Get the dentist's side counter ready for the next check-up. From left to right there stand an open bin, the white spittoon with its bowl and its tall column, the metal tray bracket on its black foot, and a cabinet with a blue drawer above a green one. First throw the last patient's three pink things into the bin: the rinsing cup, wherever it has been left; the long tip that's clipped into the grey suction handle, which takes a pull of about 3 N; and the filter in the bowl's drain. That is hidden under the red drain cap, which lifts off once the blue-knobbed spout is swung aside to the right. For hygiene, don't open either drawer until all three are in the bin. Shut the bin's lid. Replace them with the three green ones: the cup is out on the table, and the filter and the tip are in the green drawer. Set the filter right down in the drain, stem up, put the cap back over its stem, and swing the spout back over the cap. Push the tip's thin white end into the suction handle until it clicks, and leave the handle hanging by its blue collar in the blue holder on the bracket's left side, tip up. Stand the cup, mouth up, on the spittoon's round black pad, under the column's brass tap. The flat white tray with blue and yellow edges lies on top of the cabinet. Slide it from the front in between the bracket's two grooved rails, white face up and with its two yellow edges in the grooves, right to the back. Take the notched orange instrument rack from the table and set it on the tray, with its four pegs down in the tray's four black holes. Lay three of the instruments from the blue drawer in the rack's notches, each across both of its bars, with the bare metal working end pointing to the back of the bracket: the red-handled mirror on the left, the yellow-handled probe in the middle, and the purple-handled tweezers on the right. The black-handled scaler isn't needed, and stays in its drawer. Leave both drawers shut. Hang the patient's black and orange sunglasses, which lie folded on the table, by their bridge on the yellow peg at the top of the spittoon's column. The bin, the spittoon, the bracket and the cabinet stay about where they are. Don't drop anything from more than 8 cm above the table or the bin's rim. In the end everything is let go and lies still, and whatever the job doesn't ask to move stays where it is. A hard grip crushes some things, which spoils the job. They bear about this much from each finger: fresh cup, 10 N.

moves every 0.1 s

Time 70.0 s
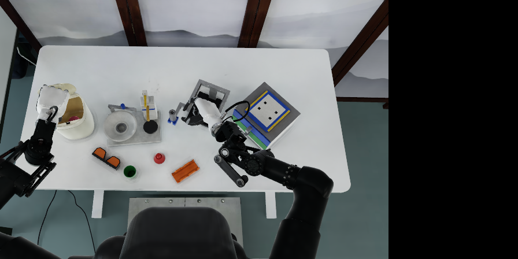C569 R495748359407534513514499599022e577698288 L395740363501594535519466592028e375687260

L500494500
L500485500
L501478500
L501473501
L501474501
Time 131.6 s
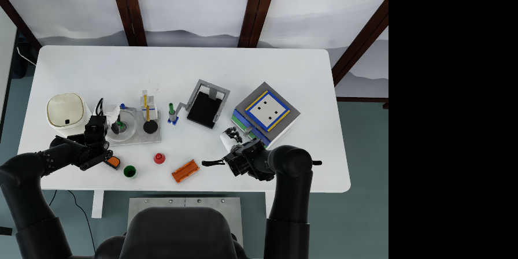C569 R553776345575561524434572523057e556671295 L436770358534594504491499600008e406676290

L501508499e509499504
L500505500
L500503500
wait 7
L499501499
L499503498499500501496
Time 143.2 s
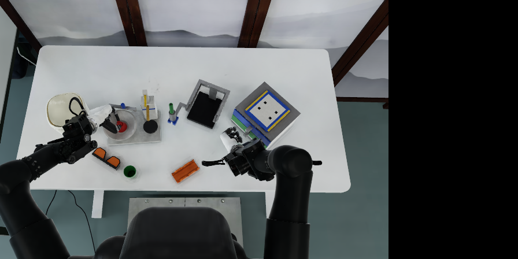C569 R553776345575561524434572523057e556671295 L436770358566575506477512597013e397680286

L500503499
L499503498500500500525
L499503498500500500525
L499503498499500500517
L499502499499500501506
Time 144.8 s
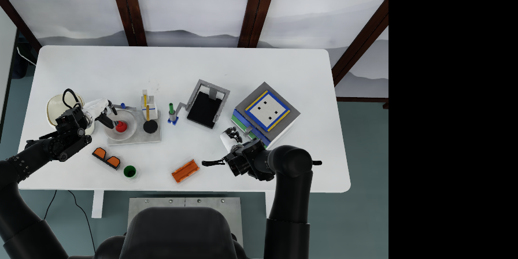C569 R553776345575561524434572523057e556671295 L436757358565576506477512597028e396671283

hold
hold
L503499501500504503500e504499502
L508498506501512513500e516495510
L513493514503522527500e532489517
L513484523505526537500e544485520
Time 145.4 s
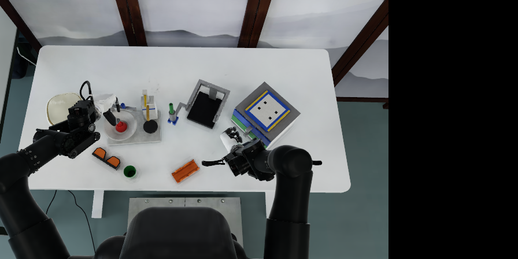C569 R553776345575561524434572523057e556671295 L438756362542591496497506600028e403669287

L509473530508524539500e548483517
L505468529509519535500e543485511
L503475521507512524500e529490505
L503489509503505510500e513496502
L500498502
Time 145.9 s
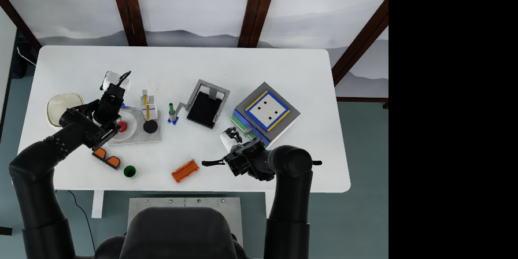C569 R553776345575561524434572523057e556671295 L440745371500600501519499598028e418664292

hold
hold
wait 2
L500509500
L500519500
L500525499
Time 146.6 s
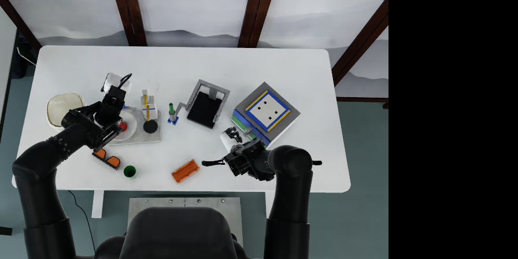C569 R553776345575561524434572523057e556671295 L440750372500600501520499598028e419667293

L500525499
L500524499
L499524499
L499519500
L500516500
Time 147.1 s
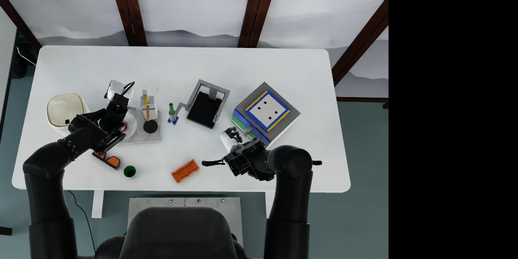C569 R553776345575561524434572523057e556671295 L440760372500600501519499598028e420673294

L498508495500507500500
L496504489500514500500
L492500487500515500500
L492500487500516499500
L492500490500516499500
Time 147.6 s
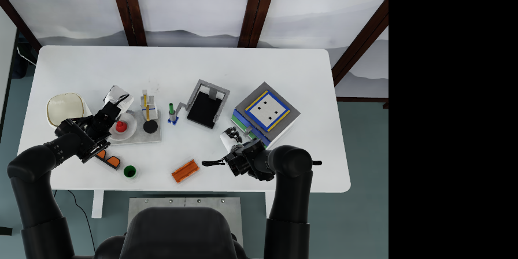C569 R553776345575561524434572523058e556671295 L439762367501600501545498589029e413671292

L491500493500515500500e489493495
L491500494500515501500e491495496
L490500494500515501500
L490500495499515500500
L489500496500515500500
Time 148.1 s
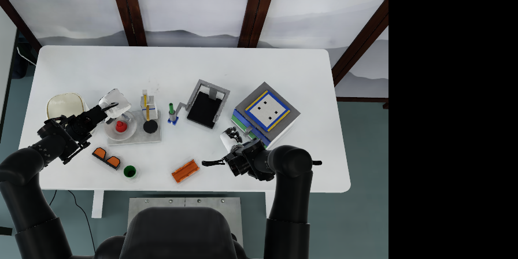C569 R553776345575561524434572523058e556671295 L436762364501600501569499572029e408669290

L489501497500515500500
L488501497500515500500
L488501498500515500500
L487501498500514501500
L487501499500514501500
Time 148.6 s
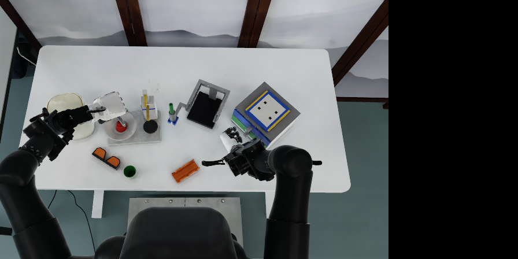C569 R553776345575561524434572523058e556671295 L433762362501600500588499548029e404672289

L487501499500514500500
L491500501501507500500
L495500502
L499500502
L502500503
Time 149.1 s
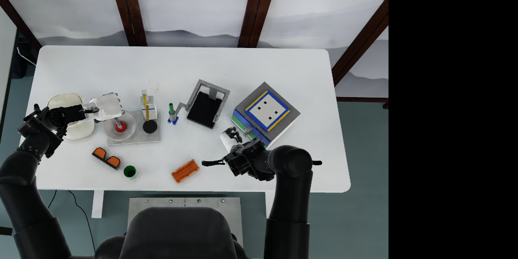C569 R553776345575561524434572523058e556671295 L431762362501600501592499540030e404675289

L502489502
L502478501
L500478501500500500534
L499486501500499500534
L500494500500499500517e494499496
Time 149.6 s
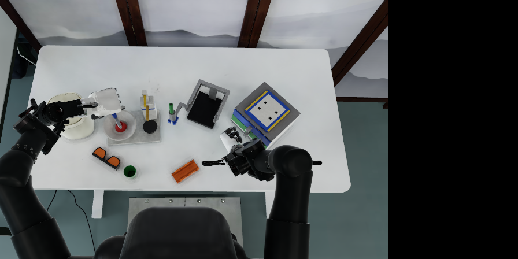C569 R553776345575561524434572523058e556671295 L431755362500600500592500540059e403671288

L500497500500500499505e494502497
hold
hold
hold
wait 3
R500500499499501501500e503499499
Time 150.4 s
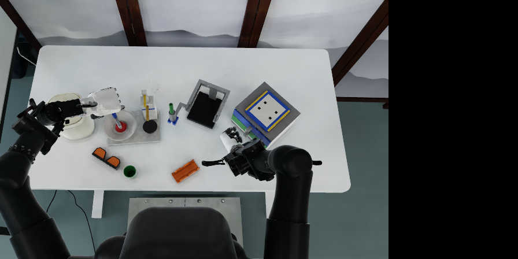C569 R553776345575561524434572522058e557670295 L431754362501600500592499540060e402671287

R501498497497505505500e512497498
R502495496495510511500e525494495
R504490496494514516500e536492490
R504482498493515519500e544491485
R504474500493515522500e548490479
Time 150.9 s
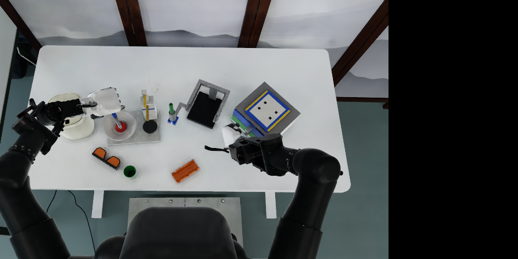C569 R550771343559580504422556528058e571667291 L431754362501600500592499540060e402671287

R506466504496514523500e549491474
R508458508499512522500e547492471
R510456507500509520500e541494469
R512458507501507517500e534495471
R512465505502505512500e525497476
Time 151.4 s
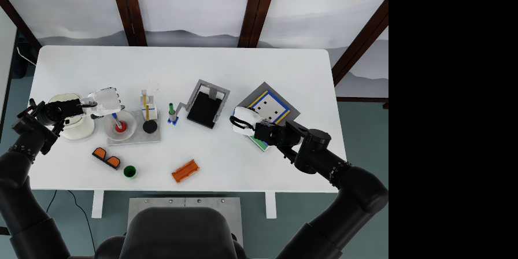C569 R552750347528596496412527540058e590664278 L431754362501600500592499540060e402671287

R510478503502503507500e516499484
R506492500501501503500e507500493
R502499499
hold
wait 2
R501500503e500501501
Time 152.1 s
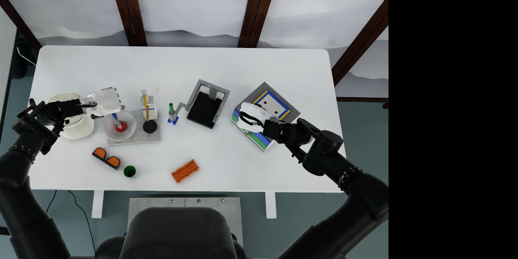C569 R554746348523597497412522542058e593664275 L431754362501600500592499540060e402671287

R505500513501503502500e499505504
R511502525504506503500e497511507
R517505534505507503500e496517510
R523508539505509504500e495522511
R530511539506511504500e495525511
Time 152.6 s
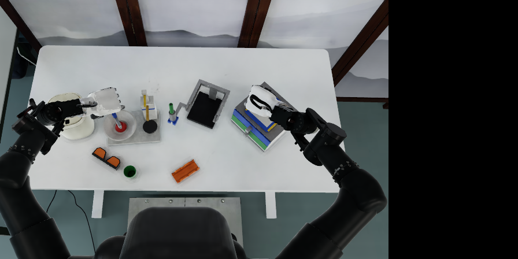C569 R562745364517598504417512554058e592671278 L431754362501600500592499540060e402671287

R534515535506512504500e495527510
R537516530505512504500e494528509
R537518524504511503500e494527507
R534518517503510503500e495524505
R526516509502508502500e496519503
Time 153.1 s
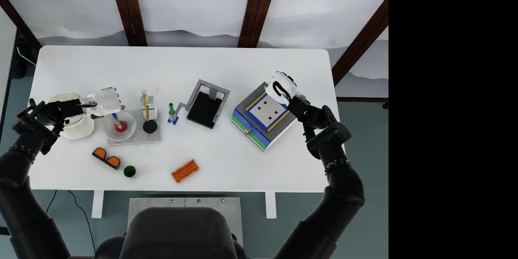C569 R580751378513599511428501570058e589682282 L431754362501600500592499540060e402671287

R516511504501505501500e498512501
R506506501e499506500
R501503499
R500502499
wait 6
R499504500
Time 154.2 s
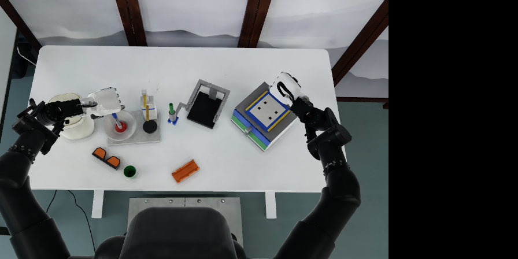C569 R583753379513599511430500572058e589685282 L431754362501600500592499540060e402671287

R500507500
R499511500
R500513500
R499510499
R499507499
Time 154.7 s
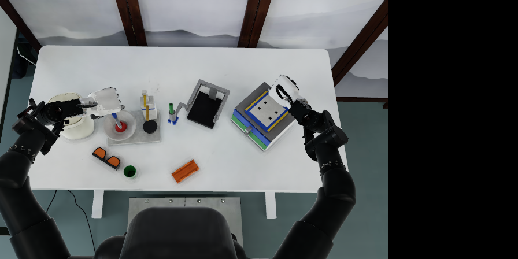C569 R583757379512599512431500572058e588688283 L431754362501600500592499540060e402671287

R496503497
R492503493
R489503489
R487503488
R489503489
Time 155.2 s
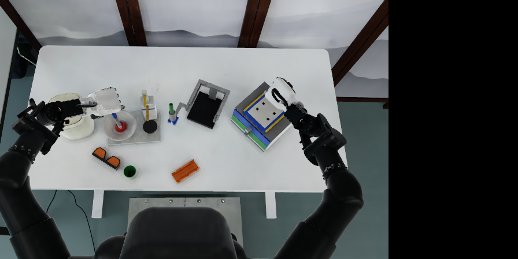C569 R579757376512598513431499572058e590686281 L431754362501600500592499540060e402671287

R490503488
R489503487
R490503488
R491504489
R491504489
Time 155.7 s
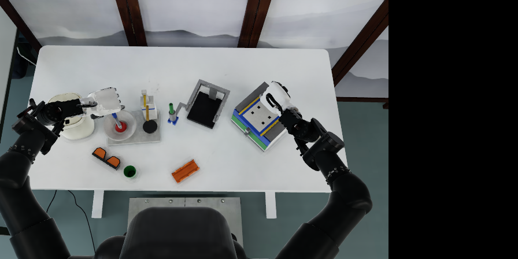C569 R575757372512598513431499572058e593684279 L431754362501600500592499540060e402671287

R491504489
R493504490
R496505493
R498505495
R500502497
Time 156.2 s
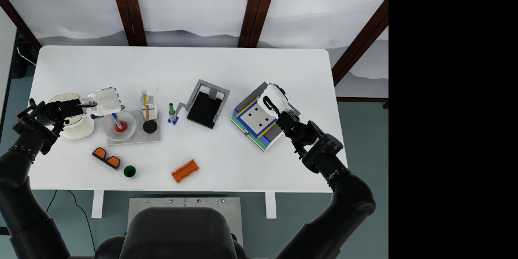C569 R573757370512598513431499572058e594683278 L431754362501600500592499540060e402671287

R502499498
R501493498
R501488498
R499484499
R499489499
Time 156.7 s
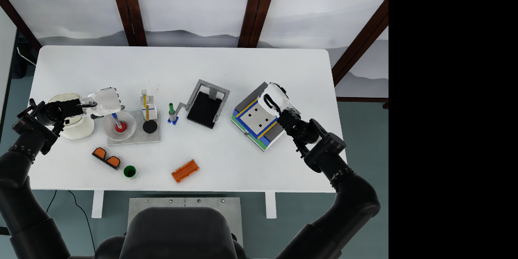C569 R572753369513599511430501572058e595680277 L431754362501600500592499540060e402671287

R500490500501500500460
R501489500500500500460
R501491501500500500481
R500495501
hold
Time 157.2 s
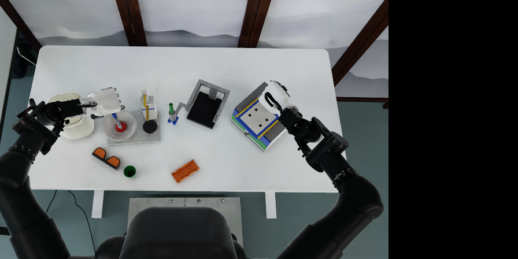C569 R572750369513599511430501571018e595679276 L431754362501600500592499540060e402671287

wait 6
Re500500500
R498500499500501502500e500500500
R494501498499501504500e500501500
R492502496498501505500e501501500
R489503495498501507500e501502499
R486504493497501509500e501502499
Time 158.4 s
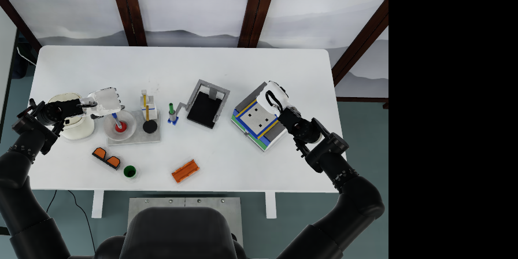C569 R568750368503600509432496573018e596679276 L431754362501600500592499540060e402671287

R484504492496501510500e501502499
R482503491496502512500e502502498
R479502490496502513500e502503498
R478501490496502514500e502503498
R476500490495503516500e502503498
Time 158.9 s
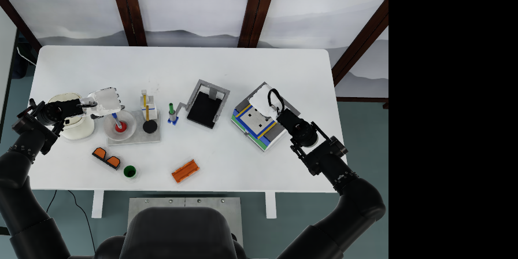C569 R558750363479598502438485577018e596680275 L431754362501600500592499540060e402671287

R475498489494503518500e502504498
R473496489494503519500e502504497
R474494489494504519500e503504497
R473491489494504520500e503504497
R474489490494504521500e503503497
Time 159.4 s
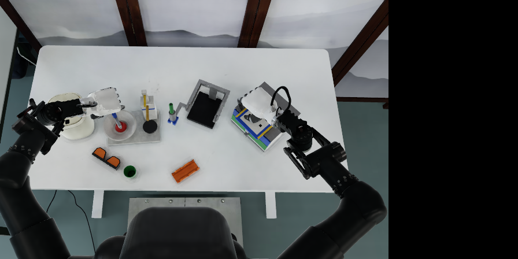C569 R544746358445584495451473583018e598681274 L431754362501600500592499540060e402671287

R475486491494505522500e503504497
R475483492493506523500e503504496
R478482493493506523500e503504496
R480479494493506523500e503504496
R483477495493507524500e503504496
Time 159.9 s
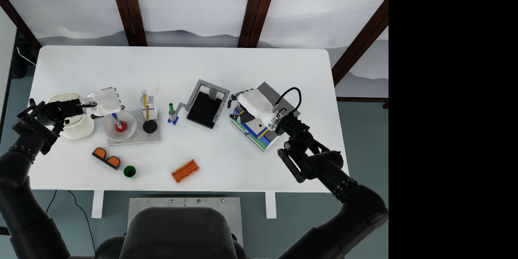C569 R532735355415552495475468591018e599683272 L431754362501600500592499540060e402671287

R486476497493507524500e503504496
R489476499492508524500e503504496
R492475501492509525500e503504496
R496476501492509525500e503504495
R500477503491509524500e503504495
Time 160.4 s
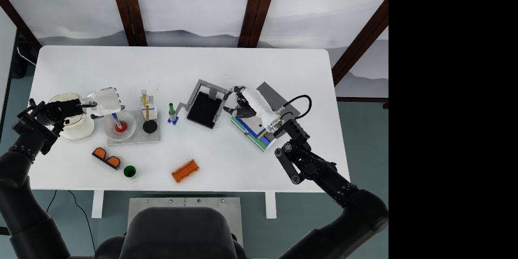C569 R527721356400507505504477597018e600684270 L431754362501600500592499540060e402671287

R504479504490510524500e503504495
R507480505490510524500e503504495
R510483505490511523500e503504495
R513487506490511522500e503504495
R515490506489511522500e503504495
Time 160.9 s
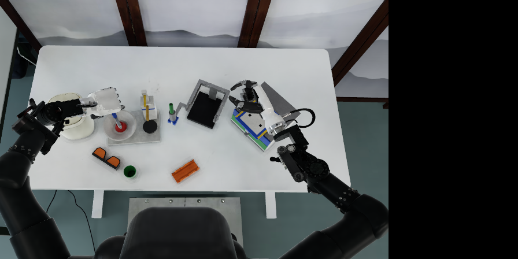C569 R532710359410467527528503596018e602686267 L431754362501600500592499540060e402671287

R517494506488512522500e503504495
R518498505488512521500e503503495
R519501504488511520500e503503495
R519504504488511519500e503503495
R520509502487511519500e503503495
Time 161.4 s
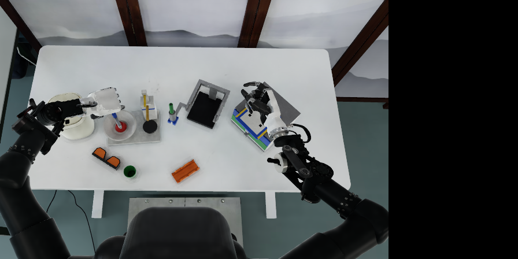C569 R541710362436446554539538584018e603687265 L431754362501600500592499540060e402671287

R519512501486511518500e503503495
R518514499486511517500e503503495
R516517497486510516500e503502495
R514519495485509516500e502502495
R513520494485509515500e502502495
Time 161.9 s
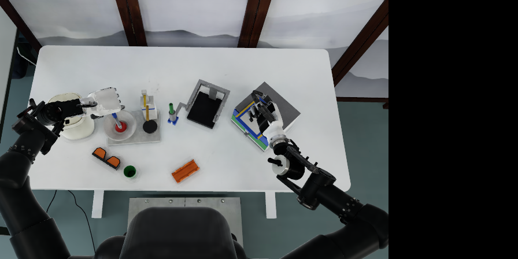C569 R549717361466448578536570562018e604688262 L431754362501600500592499540060e402671287

R511522492486509514500e502502495
R509523490486508513500e502502496
R507522489486507512500e502502495
R506522488486507511500e502502496
R504523487487506510500e502502496
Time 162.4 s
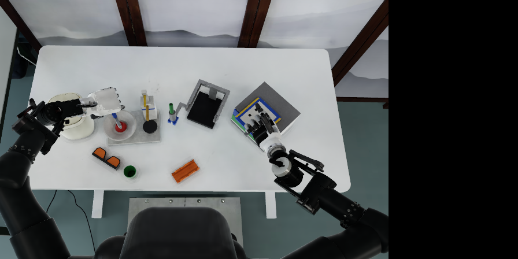C569 R553728356489464593523590537018e605689260 L431754362501600500592499540060e402671287

R502521486487505510500e501502496
R501520486488505509500e501501497
R500519486488505508500e501501497
R499518486489504507500e501501497
R498515486490503507500e501501497
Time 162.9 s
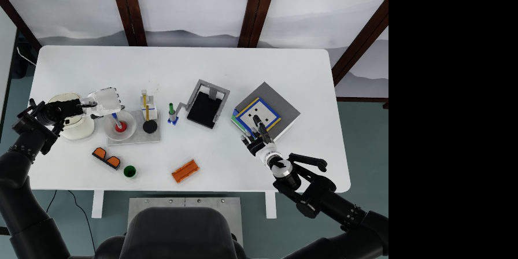C569 R552737349501484599510598516018e606689259 L431754362501600500592499540060e402671287

R498514486491503506500e501501497
R498513488492503505500e501501498
R498511489493502504500e501501498
R498508491494501503500e501501498
R499507493495501503500e501501498
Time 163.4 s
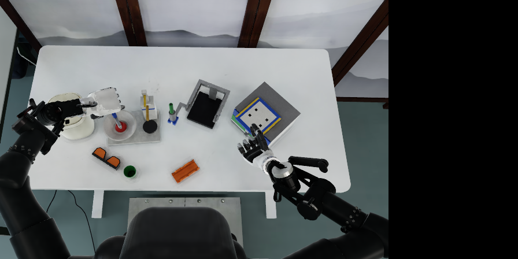C569 R551742344506497600501600503018e606690258 L431754362501600500592499540060e402671287

R499506495497501502500e500501499
R500504496e500500500
R500503498e500500500
hold
hold
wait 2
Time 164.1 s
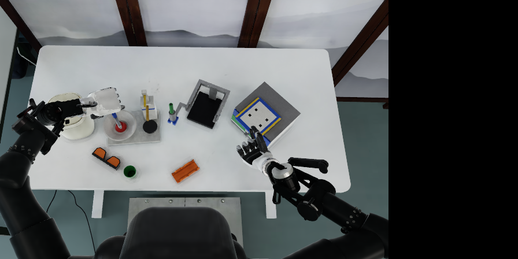C569 R551743343506499600500600501018e606690258 L431754362501600500592499540061e402671287

R500506500500500500517
R500512500500500500517
R500517499499500500510
R499515499
R499514499e498498506
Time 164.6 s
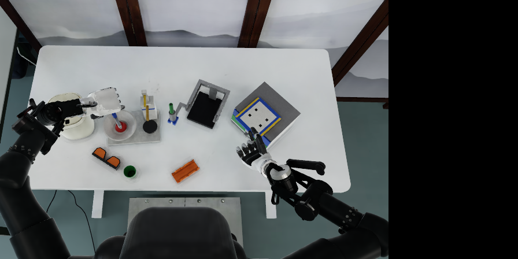C569 R551749342506500600501600500028e606692258 L431754362501600500592499540061e402671287

R499515499e497498507
R499509504
R499510501
R499514499
R499515499
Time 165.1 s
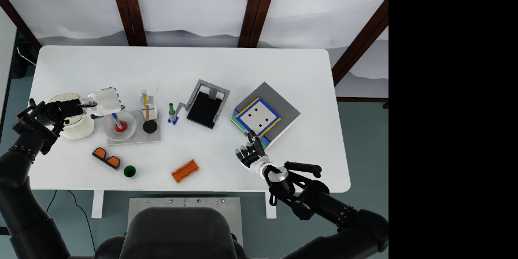C569 R551755343506499600501600501028e605693260 L431754362501600500592499540061e402671287

R499517499
R499515499
R503509502
R506503505
R508500506
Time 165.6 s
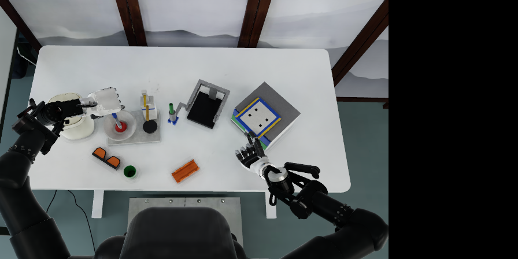C569 R552760344506500600500600500028e604695261 L431754362501600500592499540061e402671287

R508499507
R505499505
R505499504
R506500504
R507500505
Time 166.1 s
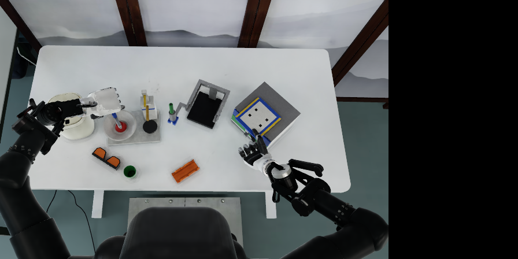C569 R555760346506500600500600500028e604694261 L431754362501600500592499540061e402671287

R504499503e500495503
R502499502e500495503
R502496504
R502498502500500500470
R501500500500500500470
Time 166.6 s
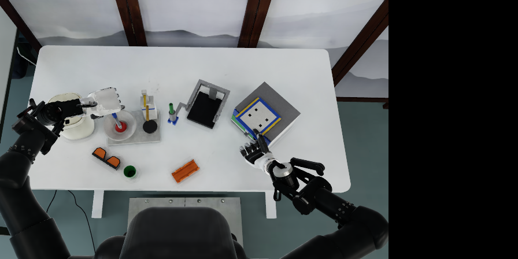C569 R556759347506499600500600501008e604693262 L431754362501600500592499540061e402671287

R501500500500500500494
hold
hold
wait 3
R500494500
R500488500
